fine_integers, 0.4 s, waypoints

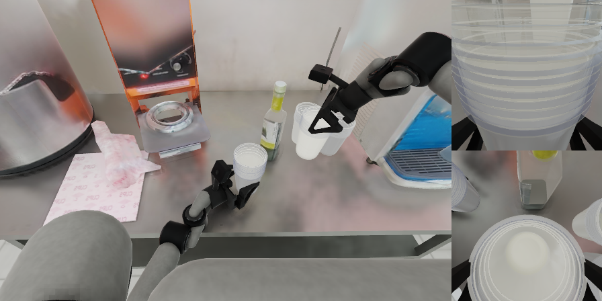R 522 -180 211, 26 42 -87, 85 -53 -1, 82. L 454 -2 65, 57 -82 1, -82 -57 -1, 72. Base. Camera 63 60 575, 69 0 -72, 0 -100 0
52162,-17966,21087,-24647,-13546,-6529,8215,45354,-201,6478,16314,-8642,16523,7222,0,0,0

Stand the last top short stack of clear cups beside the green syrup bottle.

54109,-18276,14681,-24966,-12940,-6481,7645,45341,-201,6479,16324,-8646,16511,6730,-28,-7,3
